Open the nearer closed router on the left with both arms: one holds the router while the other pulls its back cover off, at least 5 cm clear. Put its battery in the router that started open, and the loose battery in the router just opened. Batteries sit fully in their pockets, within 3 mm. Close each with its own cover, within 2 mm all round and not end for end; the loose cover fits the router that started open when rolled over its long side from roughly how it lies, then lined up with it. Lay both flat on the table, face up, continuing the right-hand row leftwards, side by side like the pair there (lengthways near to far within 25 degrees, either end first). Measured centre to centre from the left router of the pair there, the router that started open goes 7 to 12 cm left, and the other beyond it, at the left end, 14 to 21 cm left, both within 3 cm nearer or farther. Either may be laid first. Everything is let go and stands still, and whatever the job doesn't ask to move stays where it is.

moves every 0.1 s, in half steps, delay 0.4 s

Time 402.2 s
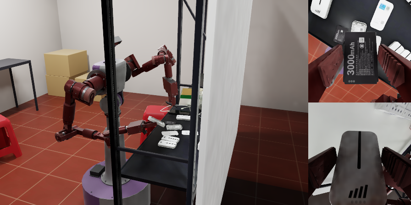C520 R503664616597476499506522597063e358706668 L529656672512599505529501404048e518583758

hold
L503518501502502493500e502502499
L511562507504506482500e506512498
L512608515507514472500e512522498
L501636521508522468500e513530495
L485638524504528471500e514532497
L473616525501528480500e513528500
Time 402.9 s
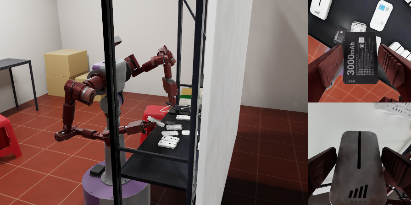C520 R503664616597476500506522597063e358706668 L530661672519598506526500404048e518585758

L474574518501518491500e508518499
L490528508501506497500e504508499
L498506501
hold
hold
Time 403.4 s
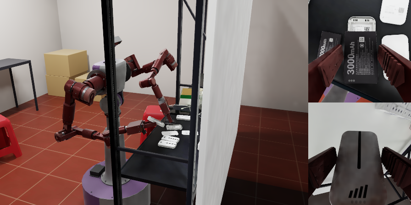C520 R503664616597476500506522597063e358706668 L526692679540591503506501400048e521591757

hold
L510510499e504506501
L533526492e508520499
L535530492e508522499
L518516496e504512501
L502504499
hold
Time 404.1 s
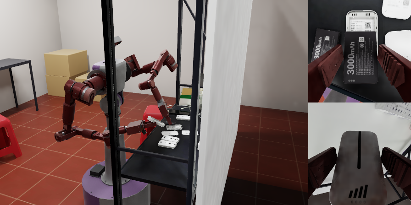C520 R503664616597476500506522597063e358706668 L529695677541591502506500400048e522593757

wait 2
L511504500e504504505
L529514503e510510509
L531514504e510508509
L514506503e506504506
hold
